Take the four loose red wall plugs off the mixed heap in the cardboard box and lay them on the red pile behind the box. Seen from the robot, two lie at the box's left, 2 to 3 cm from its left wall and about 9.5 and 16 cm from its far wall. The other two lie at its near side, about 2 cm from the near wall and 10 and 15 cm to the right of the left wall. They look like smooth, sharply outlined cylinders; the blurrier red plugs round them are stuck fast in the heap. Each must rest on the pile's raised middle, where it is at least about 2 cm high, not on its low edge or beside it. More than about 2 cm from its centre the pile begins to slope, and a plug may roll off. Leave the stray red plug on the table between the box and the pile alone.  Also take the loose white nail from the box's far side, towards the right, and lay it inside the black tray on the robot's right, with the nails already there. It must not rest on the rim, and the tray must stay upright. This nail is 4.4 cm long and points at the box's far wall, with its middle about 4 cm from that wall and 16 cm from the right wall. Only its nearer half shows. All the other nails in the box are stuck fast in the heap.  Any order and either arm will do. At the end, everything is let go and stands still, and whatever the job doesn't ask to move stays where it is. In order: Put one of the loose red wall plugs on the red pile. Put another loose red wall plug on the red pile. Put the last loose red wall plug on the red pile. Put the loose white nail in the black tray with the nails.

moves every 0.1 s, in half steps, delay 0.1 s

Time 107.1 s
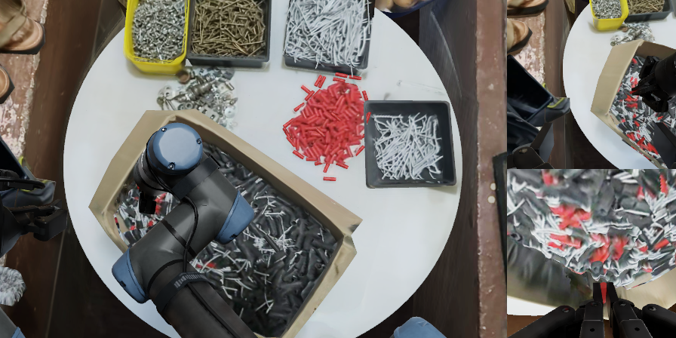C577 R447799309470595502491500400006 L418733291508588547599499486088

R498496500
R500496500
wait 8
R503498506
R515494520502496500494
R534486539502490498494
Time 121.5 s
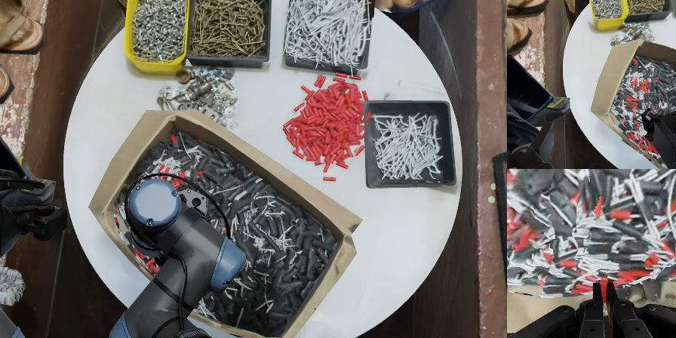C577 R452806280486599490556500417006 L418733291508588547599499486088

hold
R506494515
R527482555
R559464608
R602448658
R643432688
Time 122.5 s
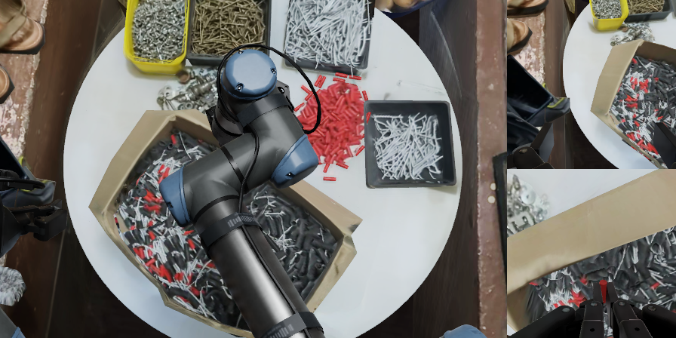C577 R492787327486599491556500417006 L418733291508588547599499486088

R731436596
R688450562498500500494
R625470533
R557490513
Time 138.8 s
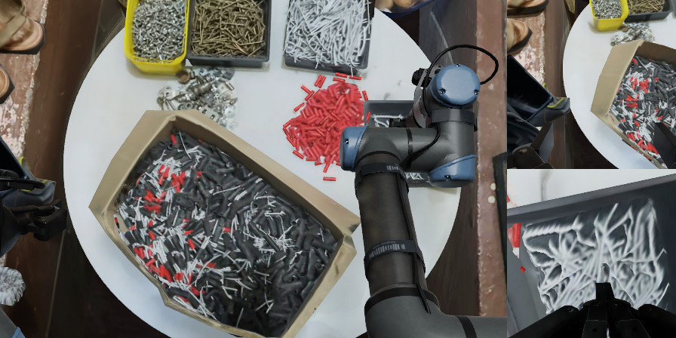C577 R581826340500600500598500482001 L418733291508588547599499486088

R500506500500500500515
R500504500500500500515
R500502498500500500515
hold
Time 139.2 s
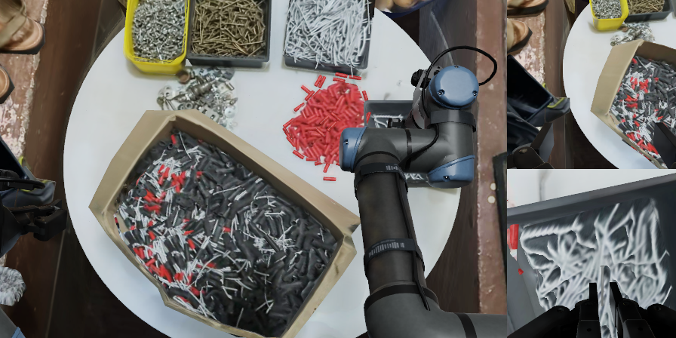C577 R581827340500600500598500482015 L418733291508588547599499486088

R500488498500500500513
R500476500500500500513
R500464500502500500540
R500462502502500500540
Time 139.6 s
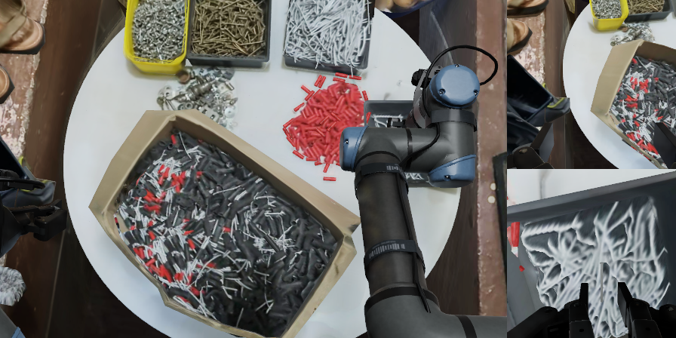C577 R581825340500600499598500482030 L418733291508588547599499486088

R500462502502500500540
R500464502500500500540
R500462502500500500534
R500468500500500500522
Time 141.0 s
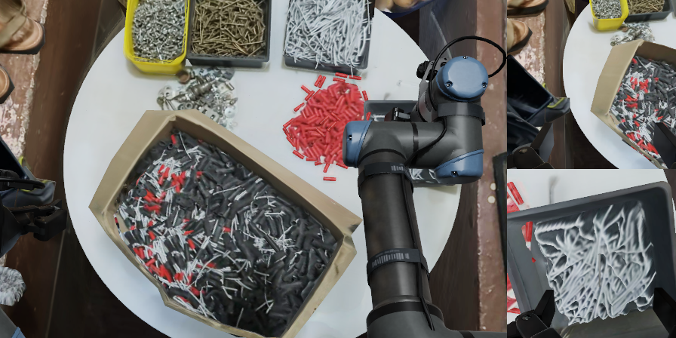C577 R581816340500600500598500482088 L418733291508588547599499486088

hold
R490476500502500500500
R466418491510500496500
R437352475517500495500
R423314457523500494500
R427324449524500496500
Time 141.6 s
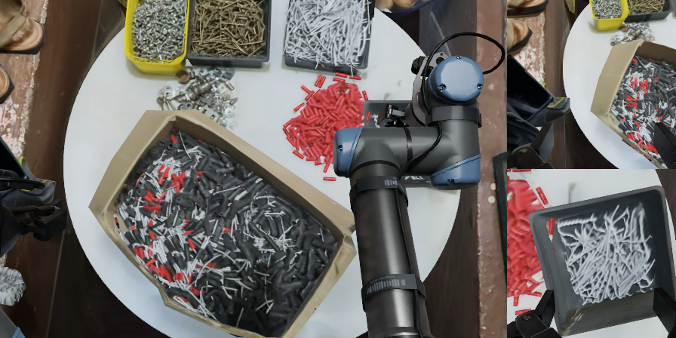C577 R574799337502600507598499482088 L418733291508588547599499486088

R449378457518500497500
R476444477508500501500
R495488495
hold
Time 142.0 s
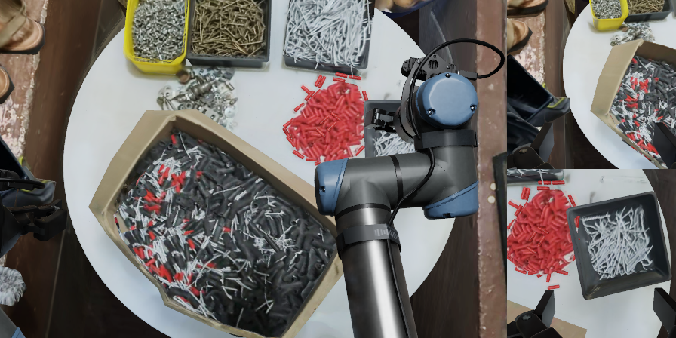C577 R566779331503598517598500482088 L418733291508588547599499486088

hold
hold
hold
hold
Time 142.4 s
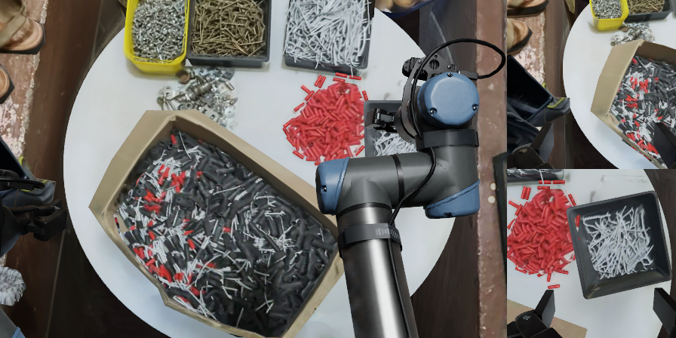C577 R566779331503599517598500482088 L418733291508588547599499486088

hold
hold
hold
hold
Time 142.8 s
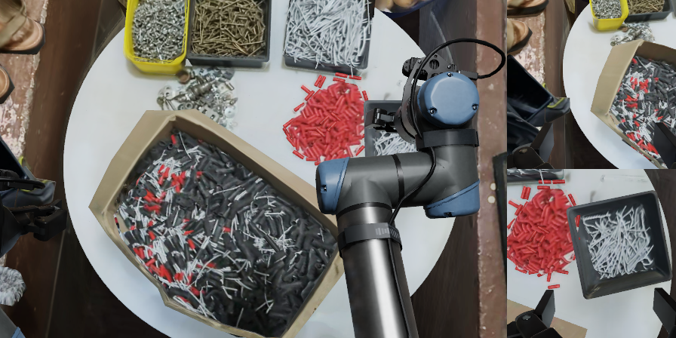C577 R566779331503599517598500482088 L418733291508588547599499486088

hold
hold
hold
hold
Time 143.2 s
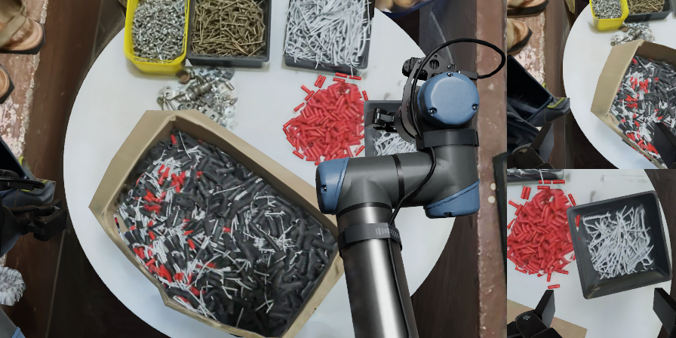C577 R566779331503599517598500482088 L418733291508588547599499486088

done
